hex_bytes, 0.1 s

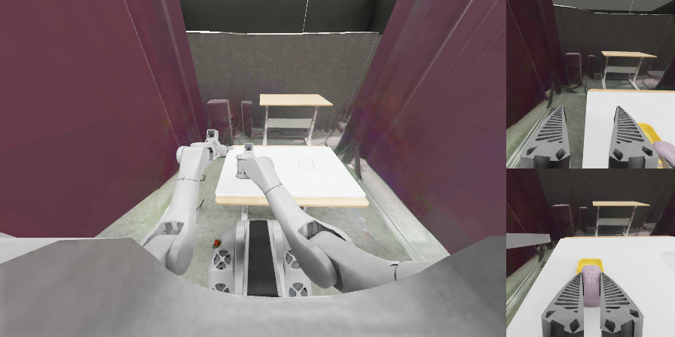R -17 494 666, 4 58 82, 100 -1 -4, 39. L -187 434 744, 3 45 89, 100 -2 -2, 119. Camera 576, 0 63 78, 100 1 0

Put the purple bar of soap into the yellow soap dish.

81480280D800800800BB880080080080080080002E
